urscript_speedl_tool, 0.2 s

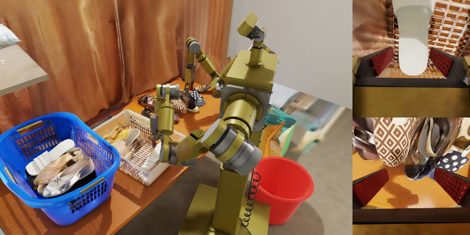R 87 833 1497, 0 100 1, 35 -1 94, 83. L -81 903 1023, -1 100 -1, -88 0 47, 74. Camera 966, 0 56 83, 100 0 0

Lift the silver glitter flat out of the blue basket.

speedl(in_tool([0.000, 0.000, 0.000, 0.00, 0.00, 0.00]), a=5) # right
rq_move(0) # right
speedl(in_tool([0.060, 0.034, -0.224, -0.03, 0.03, 0.04]), a=5) # left
rq_move(22) # left
